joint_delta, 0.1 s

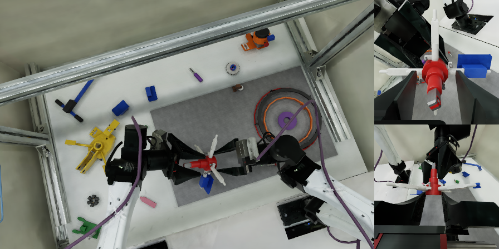R joints 29 75 36 33 -52 -2, 241 -14 219, 14 99 -8, 99 -15 -4, 43. L joints -21 97 74 -47 62 -72, 249 34 231, -16 -89 -43, -69 41 -60, 59. Camera 233 70 956, 18 -5 -98, -28 -96 0

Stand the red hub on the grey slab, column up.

R500500500500500500457 L497498501509492499499
